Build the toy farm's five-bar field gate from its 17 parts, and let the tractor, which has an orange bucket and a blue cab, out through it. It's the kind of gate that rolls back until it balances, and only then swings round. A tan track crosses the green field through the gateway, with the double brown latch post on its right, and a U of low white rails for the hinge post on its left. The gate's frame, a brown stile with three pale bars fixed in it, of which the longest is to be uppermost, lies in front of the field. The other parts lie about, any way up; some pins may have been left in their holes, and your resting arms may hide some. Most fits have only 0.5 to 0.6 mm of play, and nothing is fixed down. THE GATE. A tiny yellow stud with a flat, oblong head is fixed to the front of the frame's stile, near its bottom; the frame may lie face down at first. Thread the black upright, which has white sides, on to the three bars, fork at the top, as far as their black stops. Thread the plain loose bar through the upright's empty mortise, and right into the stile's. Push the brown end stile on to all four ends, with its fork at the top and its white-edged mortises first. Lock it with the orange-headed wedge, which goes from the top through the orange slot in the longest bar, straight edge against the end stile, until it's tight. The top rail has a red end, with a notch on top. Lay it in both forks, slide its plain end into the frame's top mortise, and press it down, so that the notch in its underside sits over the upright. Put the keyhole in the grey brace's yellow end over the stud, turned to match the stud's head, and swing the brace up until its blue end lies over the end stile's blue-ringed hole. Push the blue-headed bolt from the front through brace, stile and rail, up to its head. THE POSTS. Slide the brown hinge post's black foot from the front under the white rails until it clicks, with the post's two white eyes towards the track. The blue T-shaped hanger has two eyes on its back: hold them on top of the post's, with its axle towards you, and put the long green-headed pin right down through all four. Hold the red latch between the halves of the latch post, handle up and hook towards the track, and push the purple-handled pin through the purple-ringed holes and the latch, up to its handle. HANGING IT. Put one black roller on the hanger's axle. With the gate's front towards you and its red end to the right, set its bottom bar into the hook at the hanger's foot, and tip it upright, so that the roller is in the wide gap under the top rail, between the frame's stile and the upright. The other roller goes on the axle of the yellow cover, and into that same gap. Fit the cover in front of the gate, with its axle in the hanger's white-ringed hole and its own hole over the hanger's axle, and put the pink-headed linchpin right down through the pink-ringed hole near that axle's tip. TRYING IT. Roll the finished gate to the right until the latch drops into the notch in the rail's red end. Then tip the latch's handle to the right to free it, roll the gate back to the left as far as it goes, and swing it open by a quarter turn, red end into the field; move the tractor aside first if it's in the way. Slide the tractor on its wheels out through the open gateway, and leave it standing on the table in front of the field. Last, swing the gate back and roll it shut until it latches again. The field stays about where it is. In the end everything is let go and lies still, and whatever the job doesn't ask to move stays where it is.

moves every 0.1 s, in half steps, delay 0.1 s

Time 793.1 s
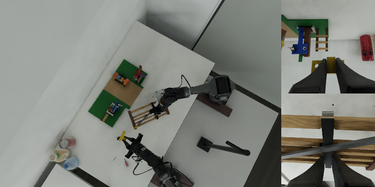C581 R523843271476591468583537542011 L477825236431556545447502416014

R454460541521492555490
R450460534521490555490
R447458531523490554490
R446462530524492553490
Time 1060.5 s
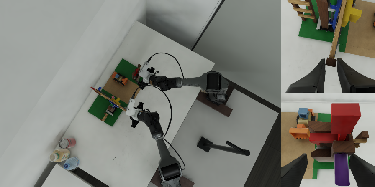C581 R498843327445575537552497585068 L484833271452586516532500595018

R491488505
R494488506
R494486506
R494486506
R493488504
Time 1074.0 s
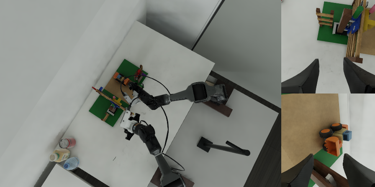C581 R486845315449566556455424548047 L479821256454587519537499593039

R485484523508500505500
R485484525506502506500
R484486528506502506500
R484486528506502506500
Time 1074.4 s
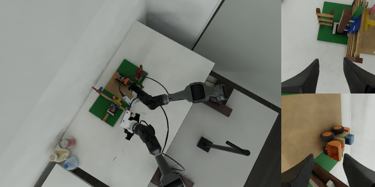C581 R484847315448565555454424547047 L479821256454587519537499593039

R484486528504502507500
R488480523504504507500
R491476519504504507500
R492472518506504506500
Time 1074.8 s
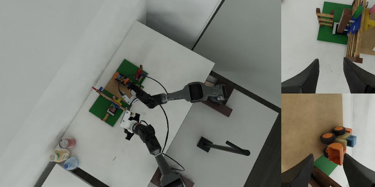C581 R483849317448566555454425547047 L479821256454587519537499593039

R494472517506504506500
R497472518506504506500
R497472518506504506500
R498474517506504506500
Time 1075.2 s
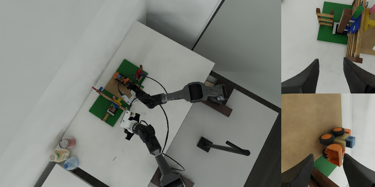C581 R482849317448565555455424546047 L479821256454587519537499593039

R499478514505504504500
R501484509
R500490504
R501494502
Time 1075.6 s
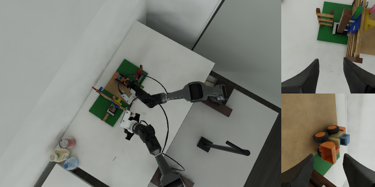C581 R482846319447563557457422545047 L479821256454587519537499593039

hold
hold
hold
hold
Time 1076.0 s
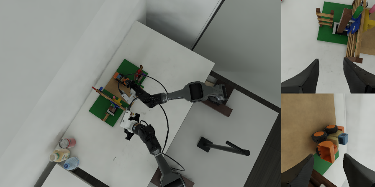C581 R482846319447563557457422545047 L479821256454587519537499593039

R496510505497500499500
R493518509496502500500
R493518509
R491524505
R488526503
R486526504
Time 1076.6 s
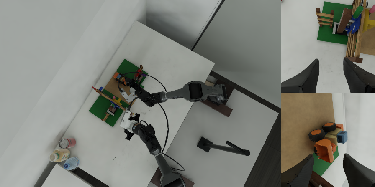C581 R481846321448563558458422547047 L479821256454587519537499593039

R488522500
R488522500
R487522501
R483522503
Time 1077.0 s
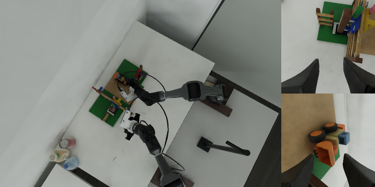C581 R480848322449563558459422547047 L479821256454587519537499593039

R487520501
R489516497
R492512495
R493512492
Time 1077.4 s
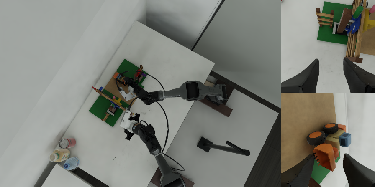C581 R479850324449563558459422548047 L479821256454587519537499593039

R494512494
R494512494499494498495
R496508493499496498495
R498506497501498497495
R499504498502498499495
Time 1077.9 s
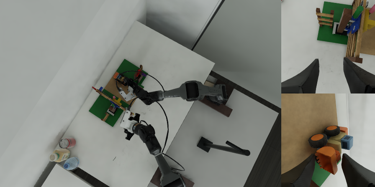C581 R478851323448563557458423547042 L479821256454587519537499593039

R501502497500500500495
R501502497500500500495
R502502499500500500495
R502502499500500500495
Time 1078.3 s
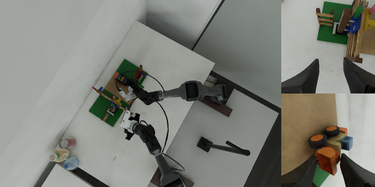C581 R478851323448563557457422546037 L479821256454587519537499593039

R502502499499500498495
R502502499499500498508
hold
hold
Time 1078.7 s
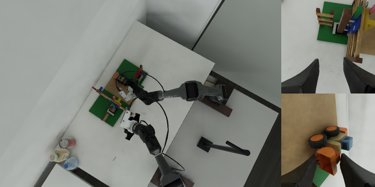C581 R478851323447563557457422546037 L479821256454587519537499593039

hold
hold
R511502491498504501500
R521500485
R529502483
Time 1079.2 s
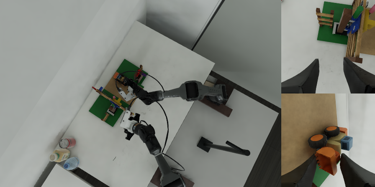C581 R479851323448563557457422547037 L479821256454587519537499593039

R533504481502504499500
R534504480
R533504481
R529502485
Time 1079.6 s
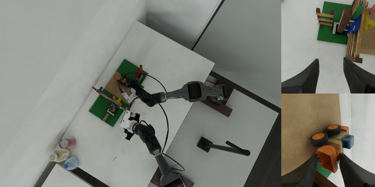C581 R483851320448564557458423548036 L479821256454587519537499593039

R523502489
R523502491
R521500492
R522500494
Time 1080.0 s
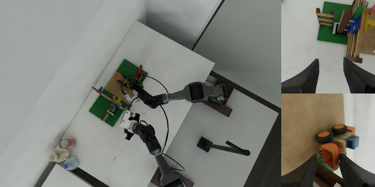C581 R486851318448564557458423548035 L479821256454587519537499593039

R522498494
R517498497504504500508
R513496502504504500500
R509494504504504500500
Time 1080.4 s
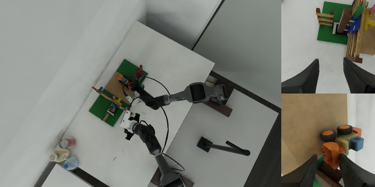C581 R488852316448564556458424549035 L479821256454587519537499593039

R509494507
R509494507504504500508
R509496507
R506496506
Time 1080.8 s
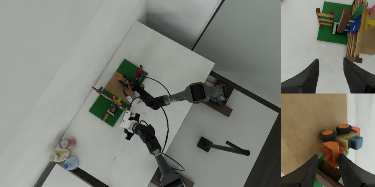C581 R488851316449564557458423549033 L479821256454587519537499593039

R503498505
R502500503503500501508
hold
hold
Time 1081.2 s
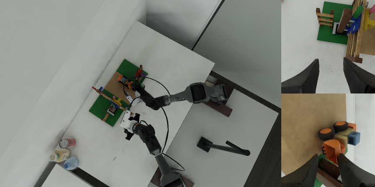C581 R489851316449563559459422548031 L479821256454587519537499593039

hold
hold
R500500500500500500514
R500500500500500500508
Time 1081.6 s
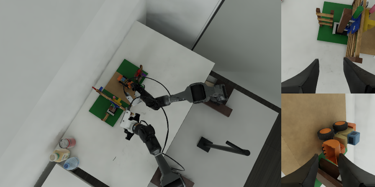C581 R489851316449563559459422548034 L479821256454587519537499593039

hold
hold
hold
hold
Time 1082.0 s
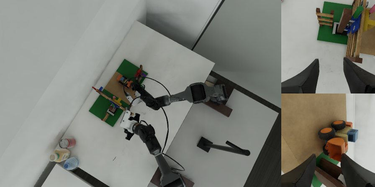C581 R489851316449563559459422548039 L479821256454587519537499593039

hold
R500500500500500500505
R500500500500500500505
hold
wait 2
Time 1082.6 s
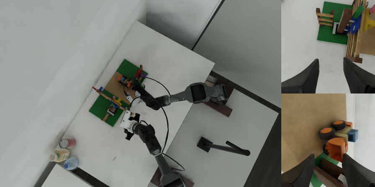C581 R489851316449563559459422548044 L479821256454587519537499593039

hold
R494496494500492500500
R490490487502486499500
R484484481503478498500
R481476479505472497500
R478478483505474497500
R477484485505476497500
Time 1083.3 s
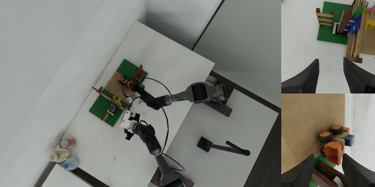C581 R487849314445563555454422542044 L479821256454587519537499593039

R478488487503480498500
R478488490502484499500
R479486492501484502500
R478484494499486503500
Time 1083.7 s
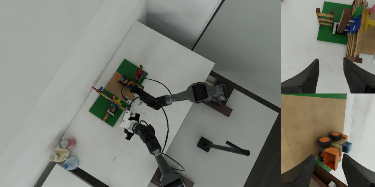C581 R486848312441563551448422535044 L479821256454587519537499593039

R482486497499490503500
R485488497499492503500
R487488498498494504500
R487488498498496504500
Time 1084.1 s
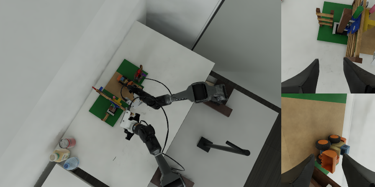C581 R484848312440563550446422532044 L479821256454587519537499593039

R487488498
R490488499
R492492498
R495494499
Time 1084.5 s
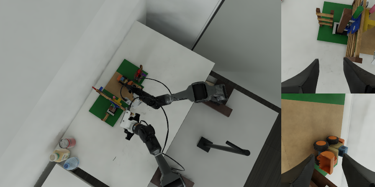C581 R483847312439562549446422532044 L479821256454587519537499593039

R497496499
hold
hold
hold
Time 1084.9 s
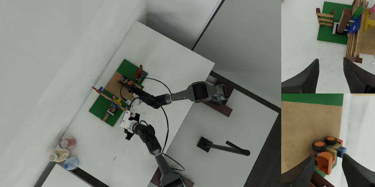C581 R483846312438562548447422532044 L479821256454587519537499593039

hold
R499512503496502500500
R500520507493502500500
R500520507493502500500
R498522508
R497526506
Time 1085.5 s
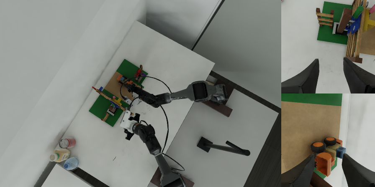C581 R482846313437562547448422534044 L479821256454587519537499593039

R497528506
R494526506
R491524508
R488522507
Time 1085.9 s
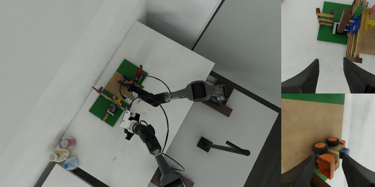C581 R482849314438563546447423535044 L479821256454587519537499593039

R491518505
R497514502
R498510501
R500510500
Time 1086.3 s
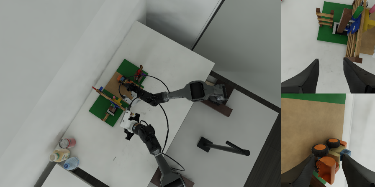C581 R481850315438563546447423535044 L479821256454587519537499593039

R500510500
R500510500
R500508500
R500506500
hold
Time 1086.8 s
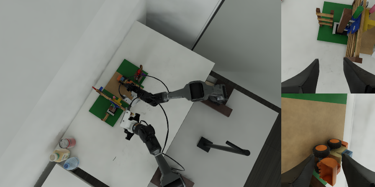C581 R481851315438564546447423535044 L479821256454587519537499593039

hold
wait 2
R500500500500502500495
R500500500500502500495
R500500500500502500492
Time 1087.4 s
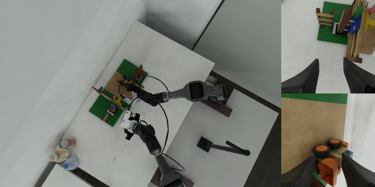C581 R480851315438564546447423535041 L479821256454587519537499593039

R503500501500500500492
R503500501500500500492
R503500501500500500492
R503500501500500500492
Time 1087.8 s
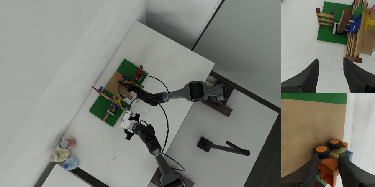C581 R480851315438564546447423536030 L479821256454587519537499593039

R503500501500500500492
R503500501500500500495
R503500501500500500495
R503500501500500500506
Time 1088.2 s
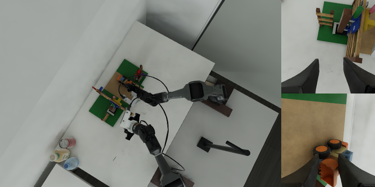C581 R480851315438563546447423536029 L479821256454587519537499593039

hold
hold
hold
hold
